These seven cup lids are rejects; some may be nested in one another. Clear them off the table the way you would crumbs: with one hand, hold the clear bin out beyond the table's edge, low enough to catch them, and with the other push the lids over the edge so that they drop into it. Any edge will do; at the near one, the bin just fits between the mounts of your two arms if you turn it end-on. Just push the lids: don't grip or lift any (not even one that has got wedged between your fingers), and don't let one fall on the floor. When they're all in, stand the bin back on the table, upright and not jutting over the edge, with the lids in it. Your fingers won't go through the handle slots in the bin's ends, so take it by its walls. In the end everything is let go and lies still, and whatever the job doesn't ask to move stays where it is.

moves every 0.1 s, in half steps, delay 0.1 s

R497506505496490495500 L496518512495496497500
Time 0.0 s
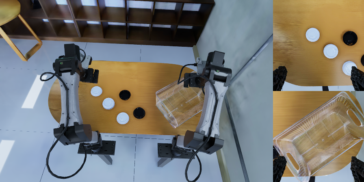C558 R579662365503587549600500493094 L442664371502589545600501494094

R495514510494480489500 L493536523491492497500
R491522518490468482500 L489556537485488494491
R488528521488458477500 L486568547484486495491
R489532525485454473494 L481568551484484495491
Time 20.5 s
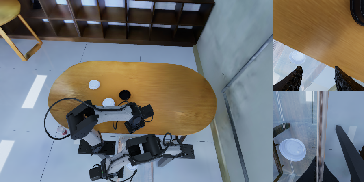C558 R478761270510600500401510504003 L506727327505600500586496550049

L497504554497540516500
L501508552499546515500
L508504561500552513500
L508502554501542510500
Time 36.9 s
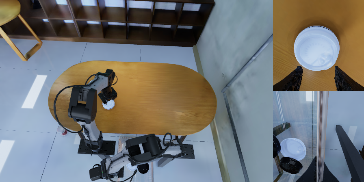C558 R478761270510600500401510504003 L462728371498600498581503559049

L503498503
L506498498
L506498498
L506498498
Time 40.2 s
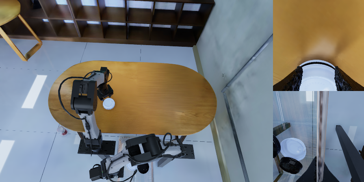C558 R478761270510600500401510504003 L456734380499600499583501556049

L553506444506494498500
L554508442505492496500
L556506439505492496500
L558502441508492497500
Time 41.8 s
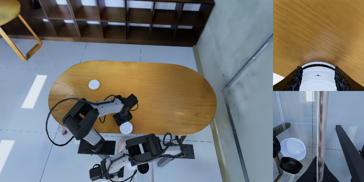C558 R478761270510600500401510504003 L487736337499600497586502550049

L544504430502488499500
L542502429502486499500
L540500430501486497500
L519470462502484499500
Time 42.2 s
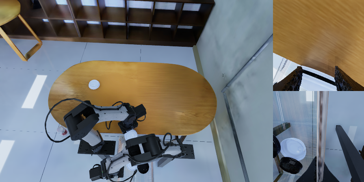C558 R478761270510600500401510504003 L495736325498600497587503549049

L501438496502482499500
L477434537503480501500
L458448558505484503500
L453478541501492508500
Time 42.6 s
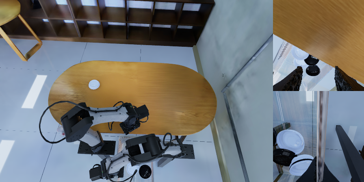C558 R478761270510600500401510504003 L497728326502600499583499556049

L446494541501500510500
L448494551503504508500
L458494550504502505500
L456494552506506506500
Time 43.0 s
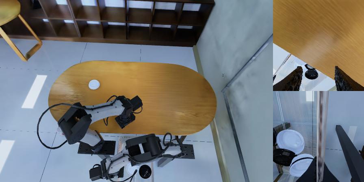C558 R478761270510600500401510504003 L489727334500600497579502561049

L456494559508510506500
L446494573509508508500
L442496578509508509500
L444500578509512509500
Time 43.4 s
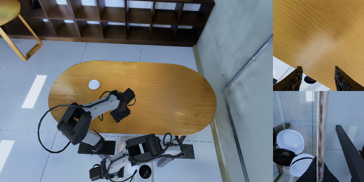C558 R478761270510600500401510504003 L482726342500600499578501563049

L444502578508512510500
L444502584509512509500
L448500589511512509500
L448500591513512508500
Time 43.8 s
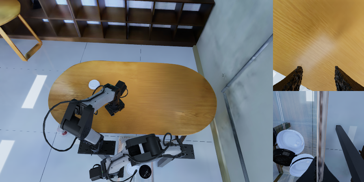C558 R478761270510600500401510504003 L473726352499600499578502563049

L448500591513512508500
L446502592514510510500
L444502592512510511500
L443502595512510511500
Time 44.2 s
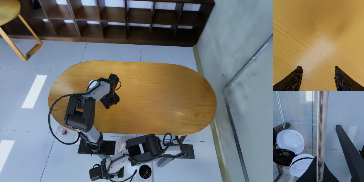C558 R478761270510600500401510504003 L465726364498600501579501562049

L443502595512508511500
L442502593512508511500
L442502591512508511500
L440504592512508511500
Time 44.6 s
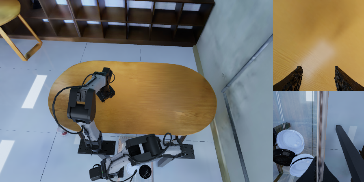C558 R478761270510600500401510504003 L457726376496600503579501561049

L440504592512506511500
L440504592510506511500
L440504592510506511500
L437506590510506511500
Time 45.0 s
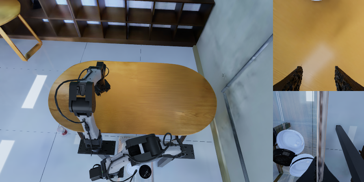C558 R478761270510600500401510504003 L449726388495600507580500560049

L439506583508504512500
L455508561506504511500
L461508553505504509500
L465510546503504509500
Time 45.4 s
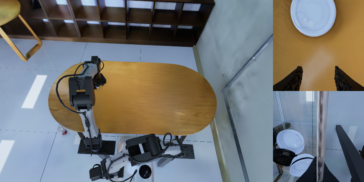C558 R478761270510600500401510504003 L441725399494599511580499560049

L461510547503502509500
L465512539501502508500
L470514531499502509500
L475512525499502509500
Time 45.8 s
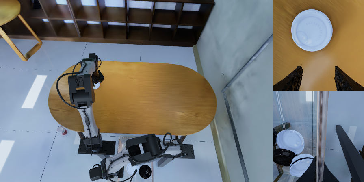C558 R478761270510600500401510504003 L437725405493599514581498559049

L477514520498502507500
L477514518496500508500
L477514518498500507500
L477514520498500507500
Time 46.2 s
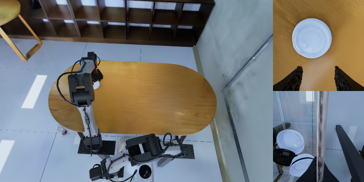C558 R478761270510600500401510504003 L435725408493599514581498559049

L480516515498500507500
L484516514498500507500
L486516509496500508500
L490516508496500508500
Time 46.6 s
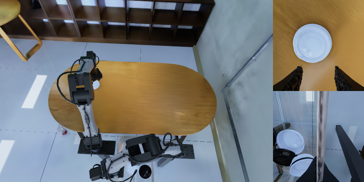C558 R478761270510600500401510504003 L434725410492599514581498559049

L490514508498500507500
L489514506498500507500
L489516506498500507500
L489514506498500507500
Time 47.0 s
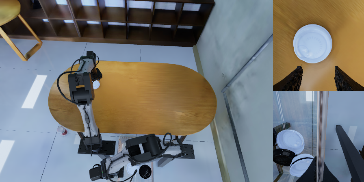C558 R478761270510600500401510504003 L434725410492599513581499559049

L494508506
L496500508
L499496509
L500496506
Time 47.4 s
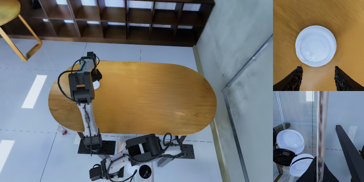C558 R478761270510600500401510504003 L432727410489599512581502559049

L501498504
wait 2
L491498516504500501500
L480498528
L464502550508500506500
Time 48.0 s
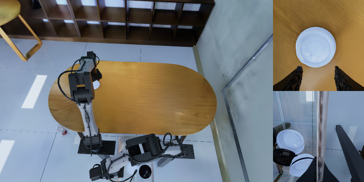C558 R478761270510600500401510504003 L432727411489599513581502559049

L449508561511498507500
L449512551509498508500
L446516554511498509500
L444516561512500511500
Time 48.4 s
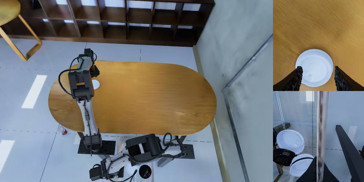C558 R478761270510600500401510504003 L426728420486597517581501559049

L451514561514500510500
L454518553513500508500
L460520545511500507500
L473518532508500506500
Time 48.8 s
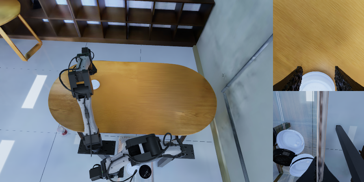C558 R478761270510600500401510504003 L419730427482596522581501559049

L484514520508500504500
L501506502503500501500
L509502491
L524500471497500497500
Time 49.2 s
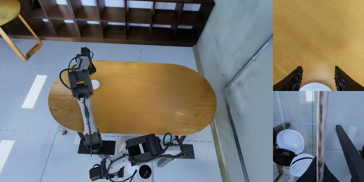C558 R478761270510600500401510504003 L417732430481595525581501559049

L534496457494500494500
L546484449495500491500
L556468446499500490500
L562464439498498488500
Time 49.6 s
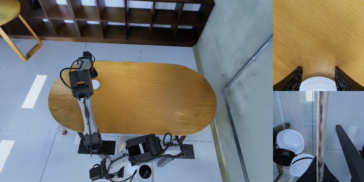C558 R478761270510600500401510504003 L421738423483597516582505558049

L565470434497496486500
L565478430495496485500
L568482425492496484500
L568480427494496483500
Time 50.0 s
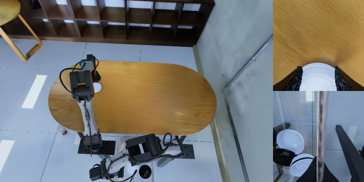C558 R478761270510600500401510504003 L428737412485598511582506557049

L569476429497494484500
L569476429499494484500
L568476431499494485500
L568480433501494485500
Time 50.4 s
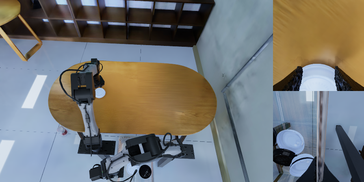C558 R478761270510600500401510504003 L437737401489599505583506556049

L568482433501494485500
L568484433501494485500
L566486434501492485500
L566488432502492487500
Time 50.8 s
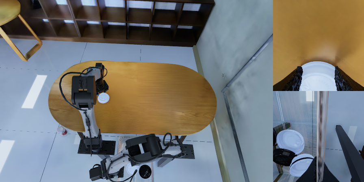C558 R478761270510600500401510504003 L445736391492600502583505555049

L567490429502492487500
L566492425502494487500
L566492425502492487500
L566494425502492487500
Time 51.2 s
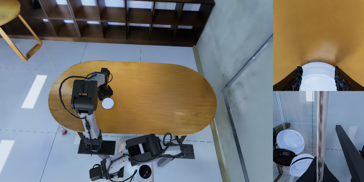C558 R478761270510600500401510504003 L454737380494600501584504554049

L566494425500492487500
L565496423500492487500
L564496420501492489500
L560496415499492490500
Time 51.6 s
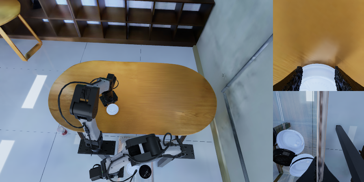C558 R478761270510600500401510504003 L463737369496600500585503553049

L558496413499490490500
L540496436499490492500
L539496434497490492500
L541498427496490493500
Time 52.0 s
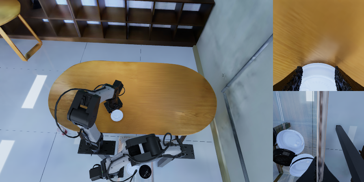C558 R478761270510600500401510504003 L471737359497600500585503552049

L550500410496492493500
L550500403496490493500
L546498404496488493500
L543498408494486496500
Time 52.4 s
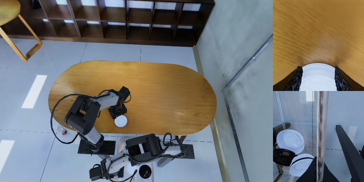C558 R478761270510600500401510504003 L479737348497600500587502550049

L543500408494486496500
L540502406492486496500
L534502406491484497500
L530502408491484499500
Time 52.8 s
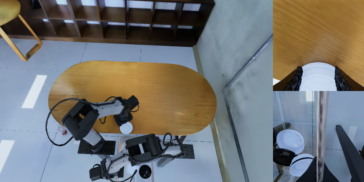C558 R478761270510600500401510504003 L488737337499600502588501548049

L528502408491484499500
L525502405491484499500
L506470435492480501500
L488440464492478501500
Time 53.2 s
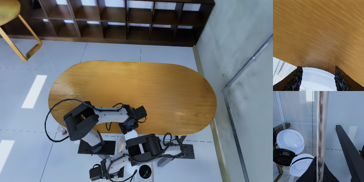C558 R478761270510600500401510504003 L496737325500600501588500547049

L467418503492476501500
L458412525492480503500
L439426533489484506500
L430438532487494511500
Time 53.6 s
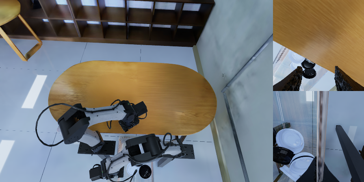C558 R478761270510600500401510504003 L496725330503600503582495557049

L432444525486500509500
L439442520487506506500
L456460500489508504500
L468478481489508504500
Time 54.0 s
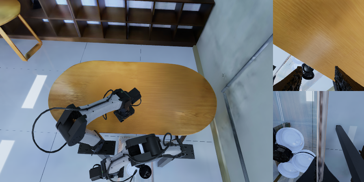C558 R478761270510600500401510504003 L489717340501600503579498561049

L479492469489508504500
L484492470490504501500
L487492473489502499500
L489492474491502499500
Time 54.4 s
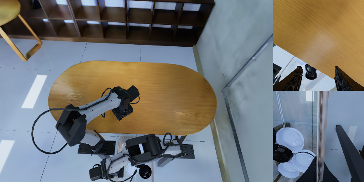C558 R478761270510600500401510504003 L487716340499600501581500559049

L491494478493500498500
L494496483
L496500489
L496504493
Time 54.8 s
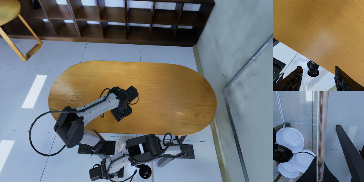C558 R478761270510600500401510504003 L486714338500600499581501558049

L497506497
L497506499
L497506499
L497504499
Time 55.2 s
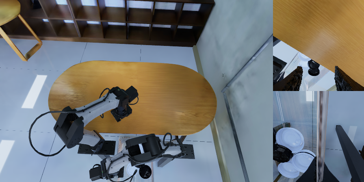C558 R478761270510600500401510504003 L486714337500600498581501558049

hold
hold
hold
R498480482 L487502519501502502500
R498460463 L474502536
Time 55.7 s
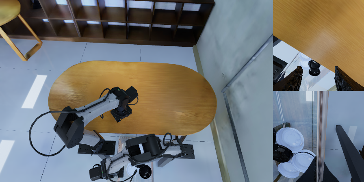C558 R478761270510600500401510504003 L485715337500600497581502558049

R497430467 L465502547500506500500
R497406472 L466502551500512500500
R499386484501502502498 L473500551500516500500
R500376494 L476498554502518499500
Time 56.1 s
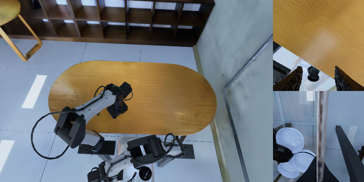C558 R478755267510599501401510503003 L479715342499600496580503560049

R503374495503502503498 L480494559504516499500
R507380496 L479492564506516498500
R511408496 L488494552506514498500
R514410497 L488494552506514498500
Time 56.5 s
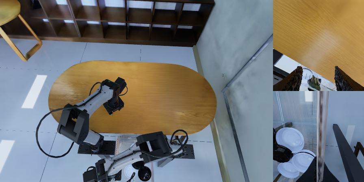C558 R476739266508600501400508504003 L474716348498600494582505557049

R512404498504500501498 L485494558508514497500
R509388497 L478494566508512497500
R506400494 L485494558508512497500
R506396494 L486494559508514497500
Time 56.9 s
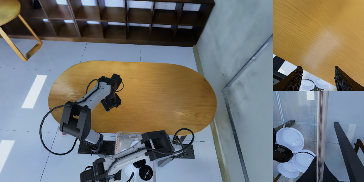C558 R477729266509600502401509505003 L469716353499600494583505555049

R511396496 L484494565509514497500
R512388498504500501498 L475494571509512497500
R515408499 L484496560508510497500
R516414518 L479496568508512499500
